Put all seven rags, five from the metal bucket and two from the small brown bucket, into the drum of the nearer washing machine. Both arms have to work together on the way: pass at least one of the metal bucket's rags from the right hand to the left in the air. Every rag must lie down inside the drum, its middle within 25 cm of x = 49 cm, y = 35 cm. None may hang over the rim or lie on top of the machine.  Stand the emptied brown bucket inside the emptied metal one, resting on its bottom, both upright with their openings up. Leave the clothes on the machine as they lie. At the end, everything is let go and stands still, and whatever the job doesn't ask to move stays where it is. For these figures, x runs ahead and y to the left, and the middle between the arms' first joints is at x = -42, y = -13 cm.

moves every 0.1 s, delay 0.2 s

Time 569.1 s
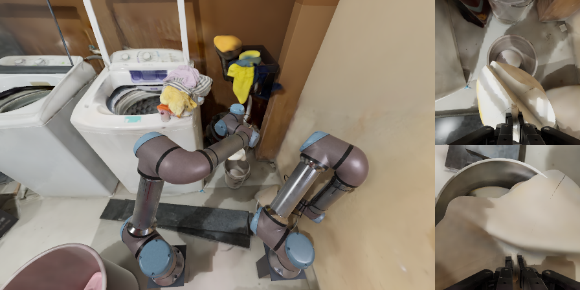C548 R619790375501600500499500600009 L526700428506600498598494484009

L467397439504498500491
L460399441504498499491
L454401443504499499491
L444404446505499499491
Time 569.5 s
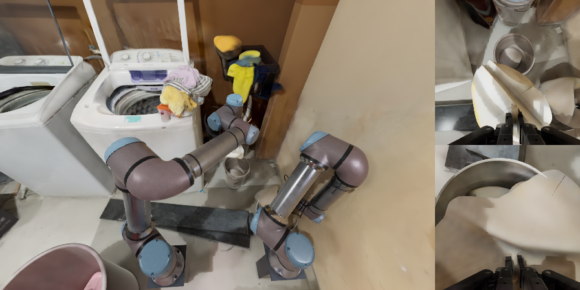C548 R619790375501600500499500600009 L518672411506600502599495485009

L437407449505500499491
L428412453505500499491
L420416457505501499491
L413421462505501499491
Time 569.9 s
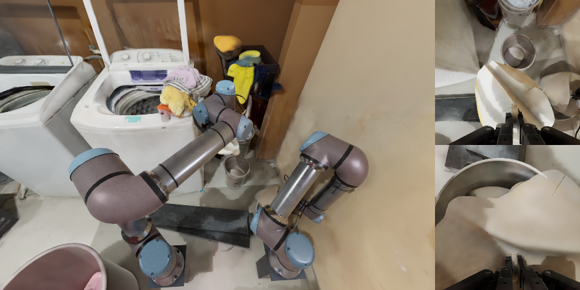C548 R619790375501600500499500600009 L505650399507600506599494486009

L408425466505502499491
L403429469504502499491
L401431470504502499491
L399432471504503498491
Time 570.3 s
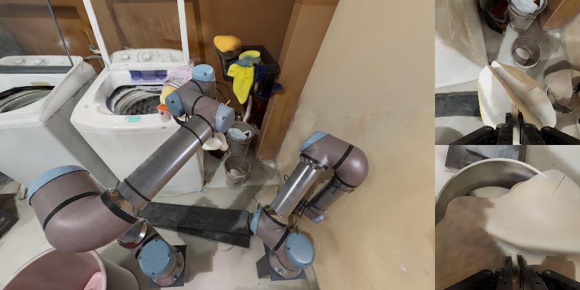C548 R619790375501600500499500600009 L487634391507599509599494485009

L399433471504503498491
L398434473505503498491
L398435474505503498491
L396437481506502498491
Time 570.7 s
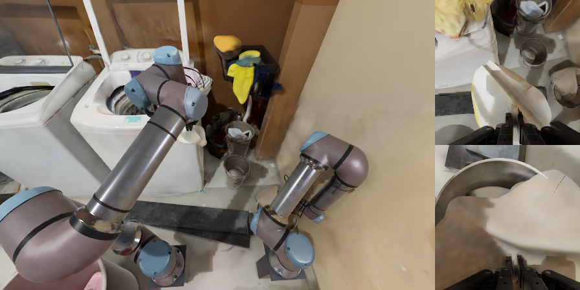C548 R619790375501600500499500600009 L460616385509599512598493482009

L395440488507502498491
L393445502509502498491
L392450514511502497491
L393458530513501497491
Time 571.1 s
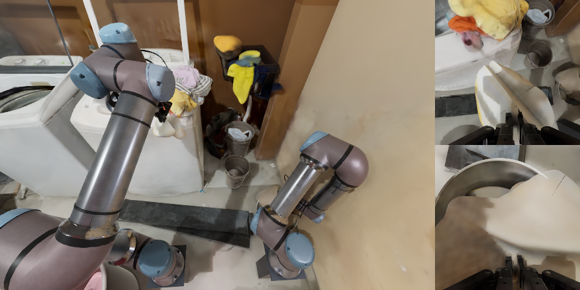C548 R619790375501600500499500600009 L435601382511598517598492480009

L394464542515501496491
L398472555516500496491
L401478565517500496491
L405483574518500496491
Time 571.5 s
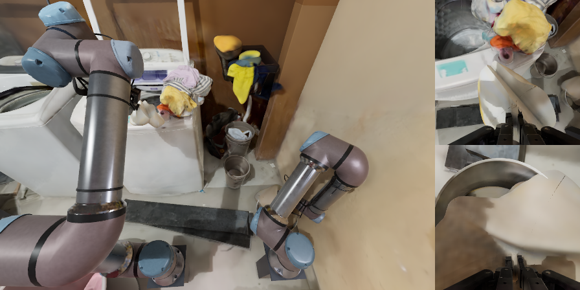C548 R619790375501600500499500600009 L410592390514595527597491478009

L408487580518499495491
L416493587518498495491
L423498593518498494491
L435505600518497494491
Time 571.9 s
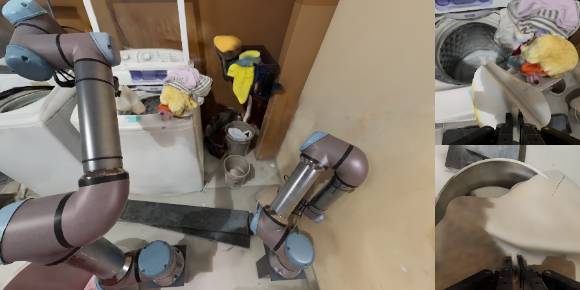C548 R619790375501600500499500600009 L388588409518590540597490477009

L445510605517496493491
L458517610516495493491
L468522613515494492491
L476528614514493492491
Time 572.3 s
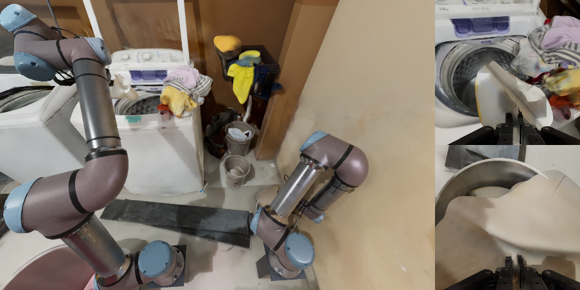C548 R619790375501600500499500600009 L373590434522582553597488479009

L482533613513492492491
L487545604508491491491
L491556595505490491491
L494569576499489490491
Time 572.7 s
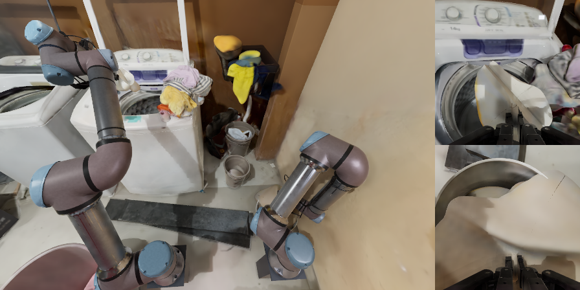C548 R619790375501600500499500600009 L368596458523575562597484483009

L496579561494488490491
L498587545490488490491
L499594534487487491491
L500597527485487491491
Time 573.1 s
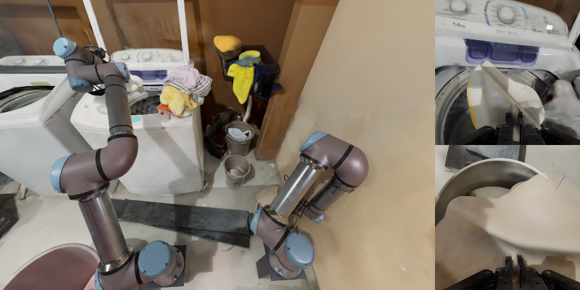C548 R619790375501600500499500600009 L367614479524573564597475493009

L501599523484487491491
L501599520484488491491
L501598519483488490491
L501586516486489492491
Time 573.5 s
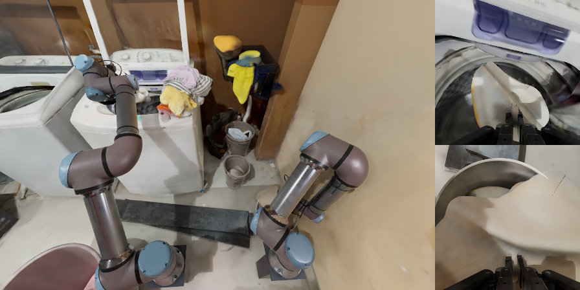C548 R619790375501600500499500600009 L367638486523579556594468506009

L501573514488491493491
L500551509491494495491
L500531506495496497491
L500517503497498498491
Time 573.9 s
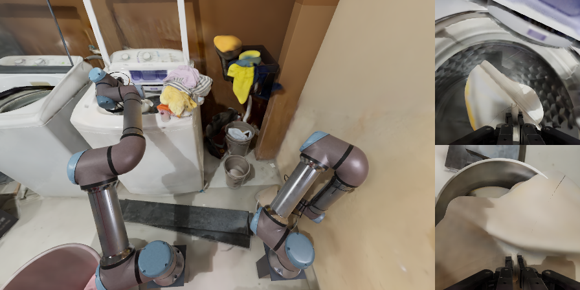C548 R619790375501600500499500600009 L367656489524583550591463517009

L500507502
L500502501
hold
hold
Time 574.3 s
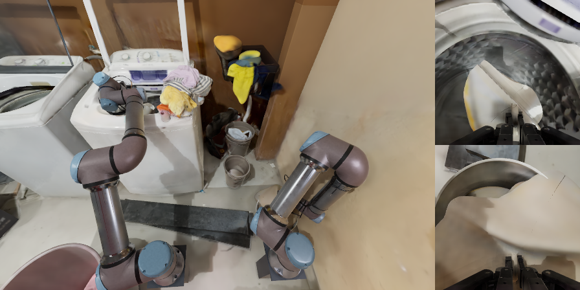C548 R619790375501600500499500600009 L367662490525585547590462521009

hold
L500499500500500500540
L500499500500500500540
L500500500500500500540
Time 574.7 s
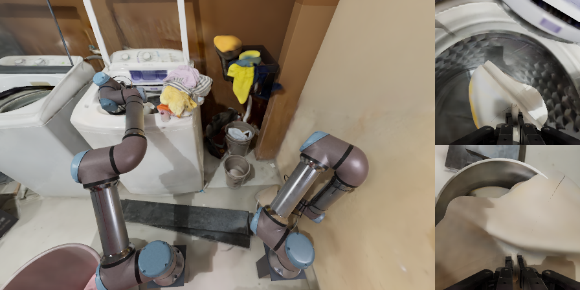C548 R619790375501600500499500600009 L367662491525585547590462521009

L500500500500500500540
L500500500500500500531
L500500500500500500516
hold
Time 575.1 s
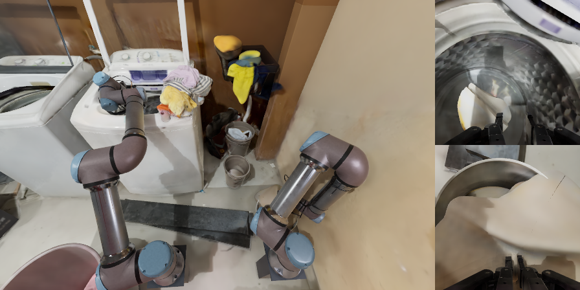C548 R619790375501600500499500600009 L367662491525585547590462521048

hold
hold
hold
hold
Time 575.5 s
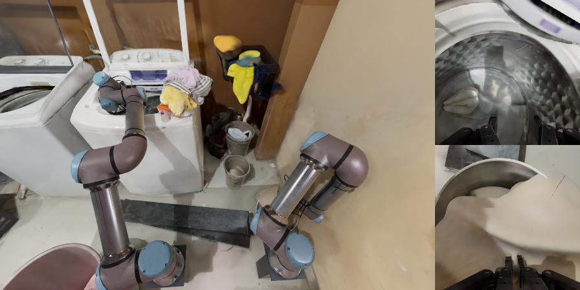C548 R619790375501600500499500600009 L367662491525585547590462521049

hold
hold
hold
hold
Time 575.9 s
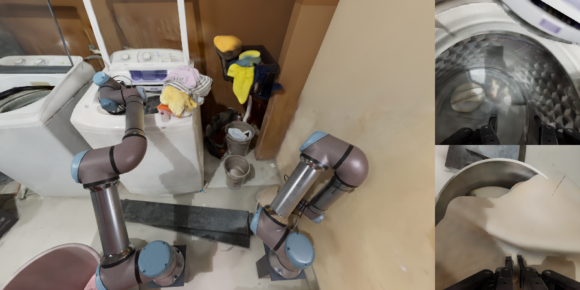C548 R619790375501600500499500600009 L367662491525585547590462521049

L500491496500496497500
L500481492500493494500
L501459483499485486500
L500438475499478480500
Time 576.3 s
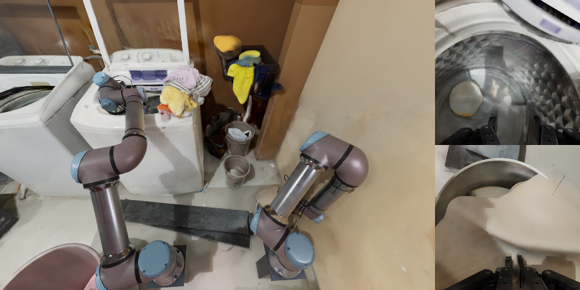C548 R619790375501600500499500600009 L367662490525585547589461522049

R500491500 L500421468498471474500
R500481500 L500409464498467470500
R500458500 L501402460498464468500
R500439500 L502397458498463467500
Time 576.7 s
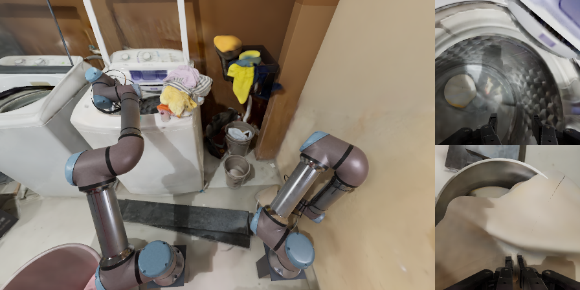C548 R619789375501600500499500600009 L367650486529581550578450536049

R500417500500499500490 L509398451497465469500
R499401500501498500490 L516400444496468471500
R492394501502489499490 L530411434495476478478
R484391502504480498490 L542422426494484484478
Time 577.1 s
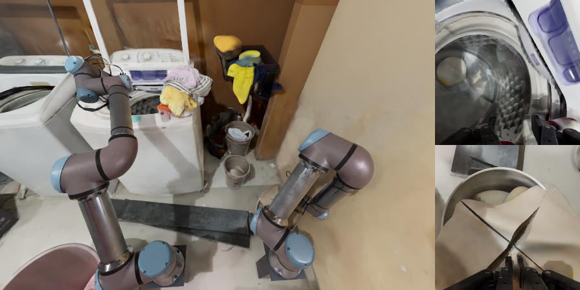C548 R620776375500600500499500600009 L368626476533574558548434557049

R475407504506468497490 L555439419493494493478
R469423505508460496490 L565453414492502500490
R465439506509454496490 L571465412492508506490
R463450506510451496490 L574473410491512510500
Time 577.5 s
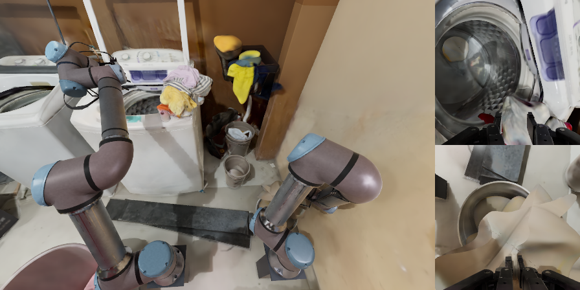C548 R616749376502600504480497598009 L379605457535573559529432567027

R462456507510450496490 L576477409491515512500
R462459507510449495490 L577480409491516513500
R461460508510449495490 L580482411491517513500
R461461508510448495490 L582485413491517513500
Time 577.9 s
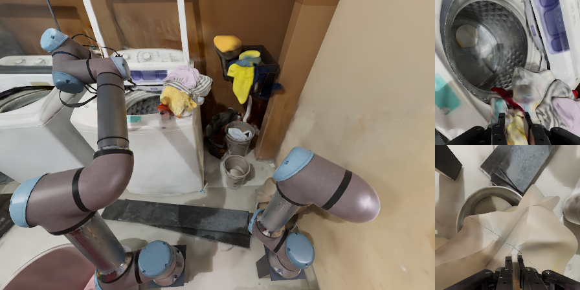C548 R608738378502599511447491585009 L394599439535579551539438568027

R461461508510448495490 L587489419490516512500
R461461507510448496490 L591494424490515512500
R461461507510448496490 L596500433489514512500
R461461507510448496490 L601505440489512511500
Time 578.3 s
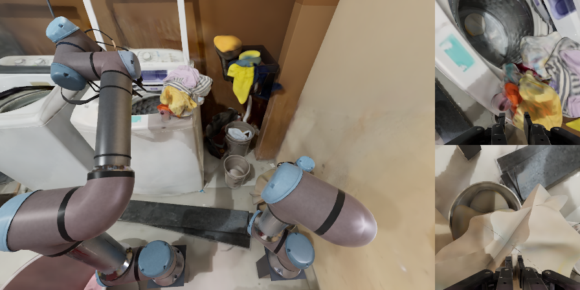C548 R598727380499598521414488549009 L417595416532586539556450566027

R461460508511448495490 L604512451489511510500
R462460508511449495490 L607517460489509510500
R460458508512449495490 L609523471488507509500
R459455508512449496490 L610527479488506508500
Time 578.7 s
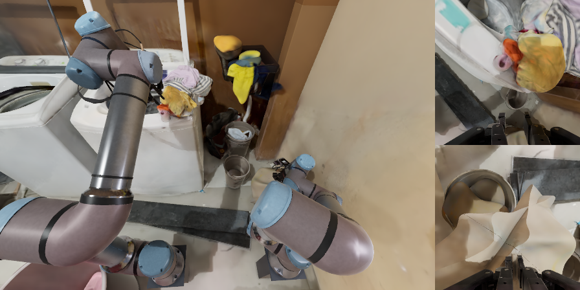C548 R589718382492596527401489507009 L442597402528592527567461564027

R454445509516451498490 L611531486488505507500
R449435509520453500490 L612533490488504507500
R446425509523461504490 L612536493488504507500
R444419509526468508490 L613536494488504507500
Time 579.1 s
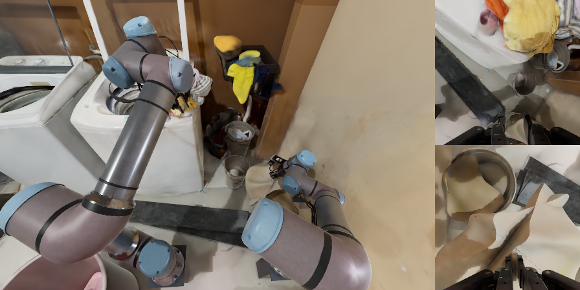C548 R580709384483594531405493470009 L465602398523596518571471564027

R445414509527478511490 L613536495489504506500
R447411508528485514490 L613536496489503506500
R448410508529491517490 L613536496489503506500
R449408507529495519490 L613536496488503507500
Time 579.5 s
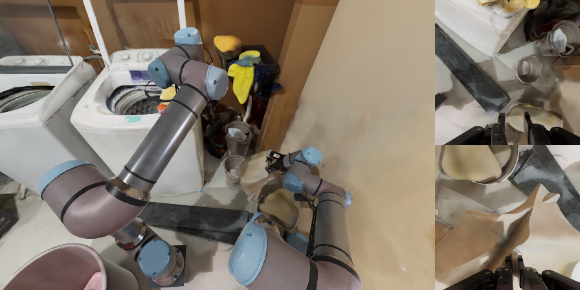C548 R565688387466583544418498442009 L495612396518598506575483563027

R451410507528498520490 L610535496488503507500
R452412506527499520490 L608534496489503506500
R460425505522500517490 L592529496490503505500
R466438504518500515490 L576524497492502504500
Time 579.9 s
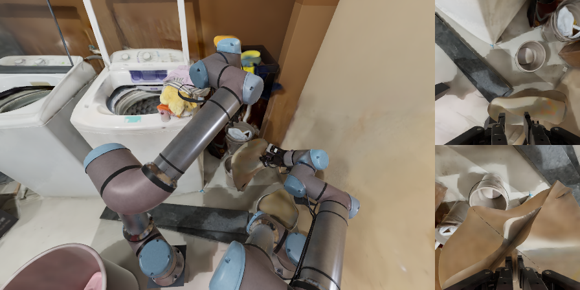C548 R553667389453564561421500439009 L522621395512599496578493563027

R477458502512500510490 L551517498495502503500
R486474501508500506490 L531511499497501502500
R492486500505500503490 L517506499
R496493500503500502490 L508503499
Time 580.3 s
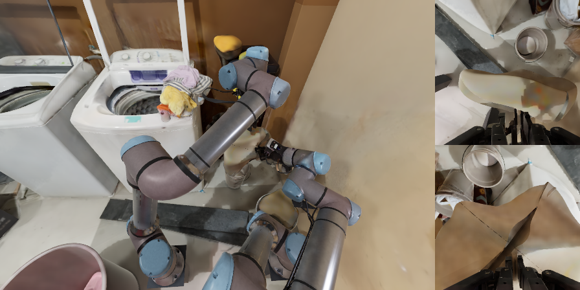C548 R546654390447550568421500439009 L538626394509599490579499562027

R498496500 L504501499
hold
hold
hold
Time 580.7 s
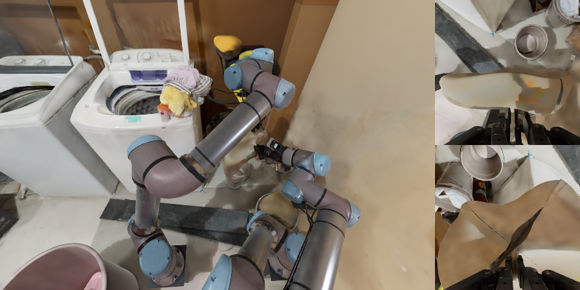C548 R545651390446547570421500439009 L541627394508599489579500561027

hold
hold
hold
hold
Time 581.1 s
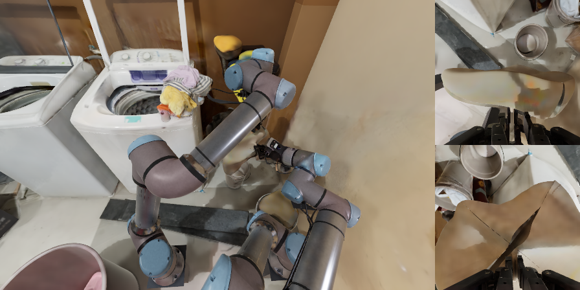C548 R545651390446546570421500439009 L541627394508599489579500561027

hold
hold
hold
hold
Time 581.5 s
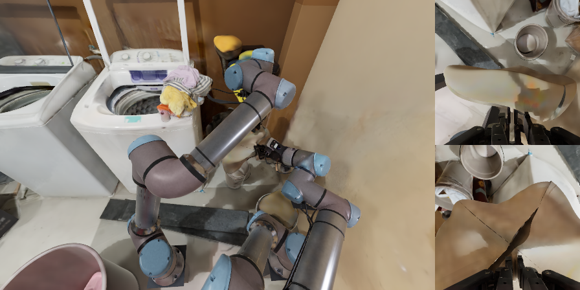C548 R545651390446546570421500439009 L541627394508599489579500561027

hold
hold
hold
hold
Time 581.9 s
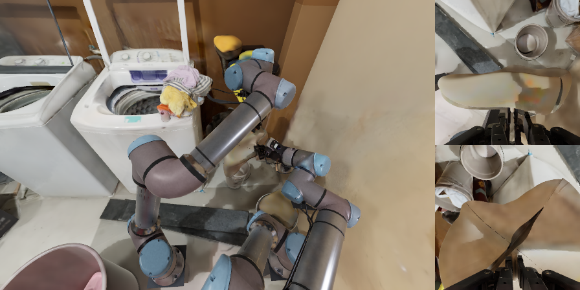C548 R545651390446546570421500439009 L541627394508599489579500561027

hold
hold
hold
hold
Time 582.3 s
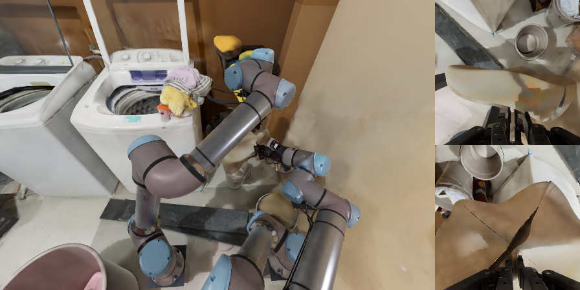C548 R545651390446546570421500439009 L541627394508599489579500561027

hold
hold
hold
hold
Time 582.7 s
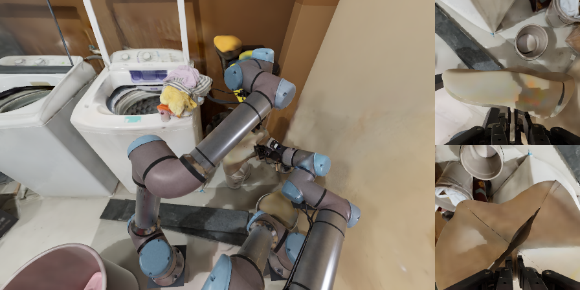C548 R545651390446546570421500439009 L541627394508599489579500561027

hold
hold
hold
hold
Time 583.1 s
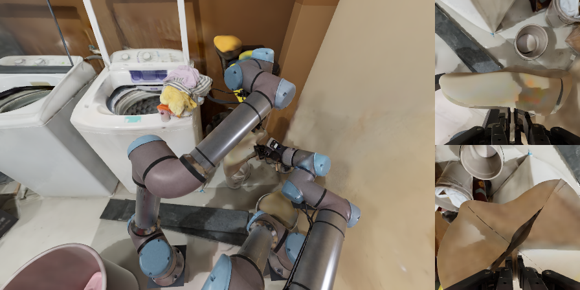C548 R545651390446546570421500439009 L541627394508599489579500561027

hold
hold
hold
hold
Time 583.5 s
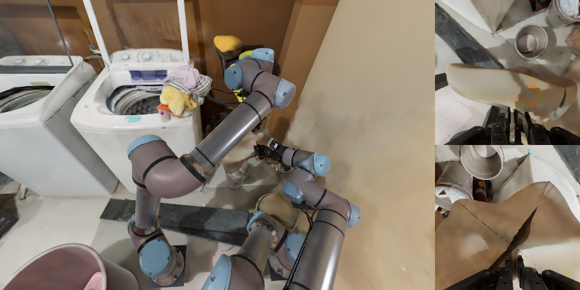C548 R545651390446546570421500439009 L541627394508599489579500561027

hold
hold
L501511500
L502522499
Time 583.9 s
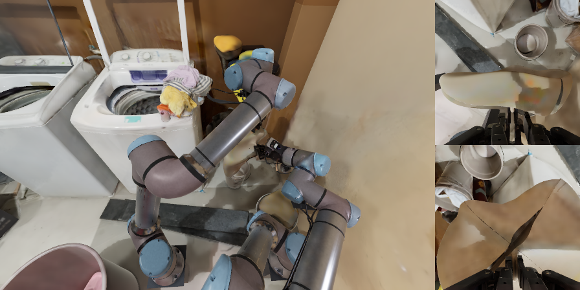C548 R545651390446546570421500439009 L541627394508599489579500561027

L503536497
L504545496
L504546495
L504543495
L504538495
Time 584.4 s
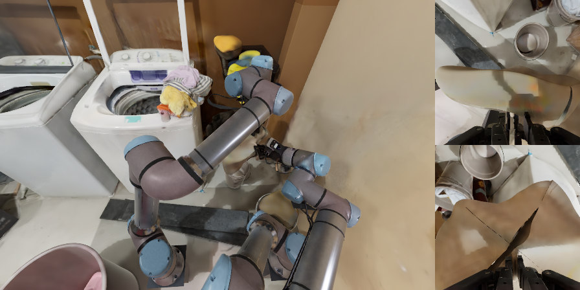C548 R545651390446546570421500439009 L542634393508599489579500561027

L503533496
L502524497
L501516498
L501509499500500500472
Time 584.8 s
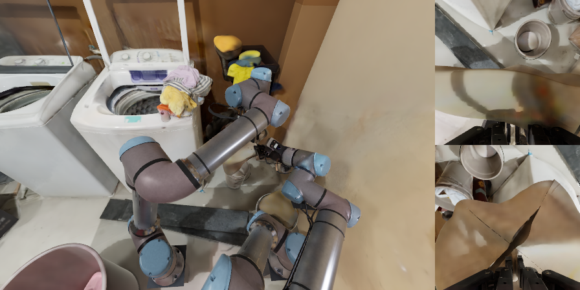C548 R545651390446546570421500439009 L543645392508599489579500561027

L500504499500500500472
L500502499500500500472
hold
L500500499500500500485
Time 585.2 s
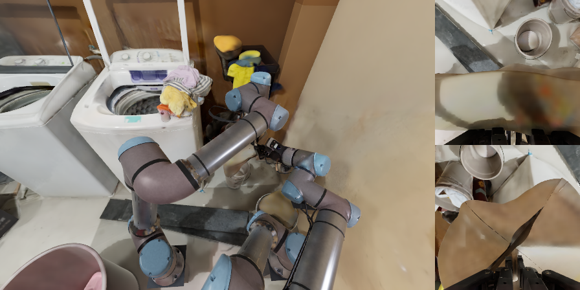C548 R545651390446546570421500439009 L543647392508599489579500561021

L500499500500500500489
L500499500500500500490
L500499500500500500489
hold
